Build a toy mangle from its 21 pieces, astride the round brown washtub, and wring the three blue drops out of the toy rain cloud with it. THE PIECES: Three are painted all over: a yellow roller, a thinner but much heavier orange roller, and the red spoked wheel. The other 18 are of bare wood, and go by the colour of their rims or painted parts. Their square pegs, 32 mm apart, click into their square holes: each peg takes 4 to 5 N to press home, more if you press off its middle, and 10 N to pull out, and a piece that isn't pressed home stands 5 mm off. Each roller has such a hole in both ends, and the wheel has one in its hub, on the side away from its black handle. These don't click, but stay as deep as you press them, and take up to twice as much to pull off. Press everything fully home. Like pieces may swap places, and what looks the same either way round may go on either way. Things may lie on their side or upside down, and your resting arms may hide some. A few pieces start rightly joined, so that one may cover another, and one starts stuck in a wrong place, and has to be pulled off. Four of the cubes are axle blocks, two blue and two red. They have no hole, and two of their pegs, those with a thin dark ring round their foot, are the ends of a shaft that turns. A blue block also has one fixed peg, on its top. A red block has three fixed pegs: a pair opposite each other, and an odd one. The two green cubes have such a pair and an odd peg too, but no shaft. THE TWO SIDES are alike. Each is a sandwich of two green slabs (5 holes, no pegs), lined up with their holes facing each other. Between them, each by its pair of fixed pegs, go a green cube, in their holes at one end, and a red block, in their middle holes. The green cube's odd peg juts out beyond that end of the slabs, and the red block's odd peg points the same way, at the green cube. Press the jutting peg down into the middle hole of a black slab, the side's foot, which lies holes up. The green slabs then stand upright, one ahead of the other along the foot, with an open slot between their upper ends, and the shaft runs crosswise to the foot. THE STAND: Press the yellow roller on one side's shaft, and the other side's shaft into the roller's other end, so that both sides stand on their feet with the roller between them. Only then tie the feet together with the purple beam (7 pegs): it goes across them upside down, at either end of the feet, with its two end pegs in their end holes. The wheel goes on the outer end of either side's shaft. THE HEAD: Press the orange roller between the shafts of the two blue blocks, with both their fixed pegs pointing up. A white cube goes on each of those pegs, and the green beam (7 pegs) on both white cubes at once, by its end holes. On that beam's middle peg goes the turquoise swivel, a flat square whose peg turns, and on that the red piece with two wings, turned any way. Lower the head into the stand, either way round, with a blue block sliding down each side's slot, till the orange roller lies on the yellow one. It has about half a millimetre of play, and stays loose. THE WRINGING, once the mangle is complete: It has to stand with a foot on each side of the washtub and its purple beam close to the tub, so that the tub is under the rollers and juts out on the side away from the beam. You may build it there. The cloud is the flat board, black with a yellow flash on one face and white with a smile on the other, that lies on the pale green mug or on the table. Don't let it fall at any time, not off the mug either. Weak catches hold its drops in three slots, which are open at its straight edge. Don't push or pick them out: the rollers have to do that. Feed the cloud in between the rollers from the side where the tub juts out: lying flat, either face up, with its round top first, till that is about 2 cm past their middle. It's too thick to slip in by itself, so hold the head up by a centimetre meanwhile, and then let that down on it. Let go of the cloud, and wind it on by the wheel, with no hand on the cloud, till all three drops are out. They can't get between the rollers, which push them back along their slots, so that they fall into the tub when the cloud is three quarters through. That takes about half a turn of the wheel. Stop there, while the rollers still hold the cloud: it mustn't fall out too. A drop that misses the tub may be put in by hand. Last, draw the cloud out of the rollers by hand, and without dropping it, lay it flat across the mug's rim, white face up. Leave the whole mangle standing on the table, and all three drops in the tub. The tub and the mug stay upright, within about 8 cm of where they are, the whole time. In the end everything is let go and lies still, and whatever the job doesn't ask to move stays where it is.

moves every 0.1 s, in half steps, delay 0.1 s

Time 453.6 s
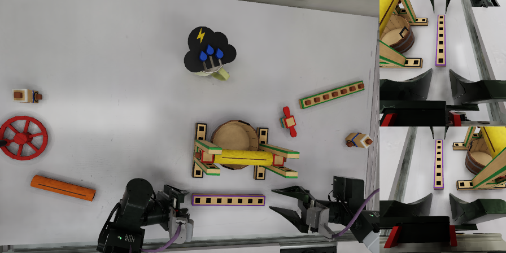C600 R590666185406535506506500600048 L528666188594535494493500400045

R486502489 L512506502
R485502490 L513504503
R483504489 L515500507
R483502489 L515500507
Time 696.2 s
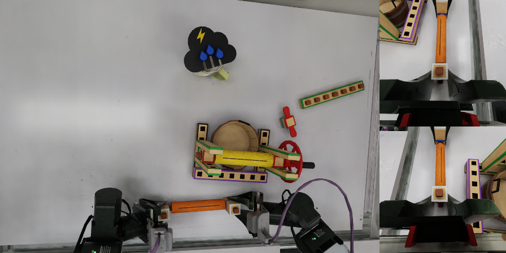C600 R557669183410544497497502600031 L512669182589546501503497400031

hold
R493492499502498504490 L508492499502504494490
R484484497505494507490 L517484498503506487490
R476470498508490512490 L526472500506508479490
R467458499513486519490 L532460503508510471490
R460446498517482524490 L540448502510514462490
R455432502520478529490 L546436504513516456490
R452424499522476533490 L550426502514518452490
R446412497525470536490 L558412501516522443490
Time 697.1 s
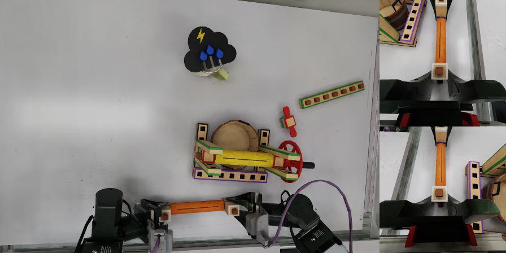C600 R556669182410543496496500600031 L513668182590544500502498400031

R443408497525470539490 L561402501517524439490
R439404496527468540490 L565394499519526436490
R440404495527468540490 L565392499519526433490
R440404495527468540490 L565390499519528433490
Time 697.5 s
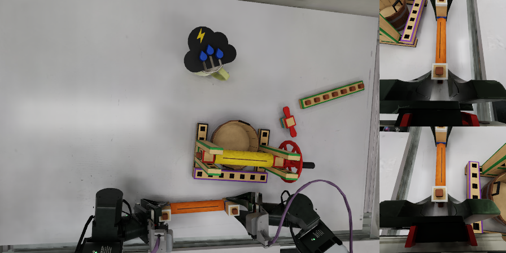C600 R556669183410543497496500600031 L513668182590544501502498400031

R456428500522476531490 L556406502518524443490
R468448505513484521490 L547422502515520453490
R469450506513486521490 L547424502514520452490
R479466504509490515490 L539440503510514462490
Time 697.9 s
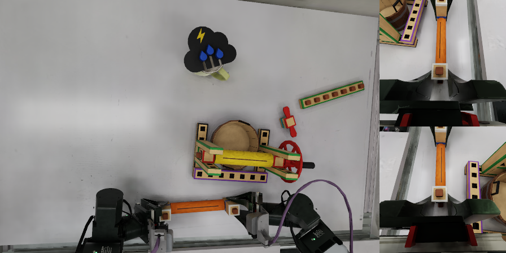C600 R556669183410543497497500600031 L513668182590543501502498400031

R489478504505494509490 L533452504508512468490
R492484504503496505490 L530458504507510472490
R495490503502498504490 L525466505506508477490
R499494502500500503490 L520474504504506483490
R500498503499500502490 L515480504504504485490
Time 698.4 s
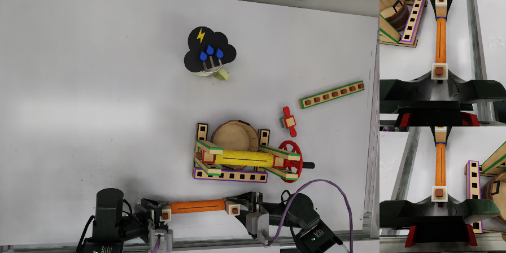C600 R556669183410543497497501600031 L513668182590543501502499400031

R503502503498502499490 L512486505503504490490
R504504501 L509488505502502491490
R503504503 L506494505502502494490
R503502503 L503498505500500497490
R503502503 L499502504500500500490
R503502503 L499502504
R503502503 L499502504
R503502503 L500502503
R504502501
R503502500
R503502500
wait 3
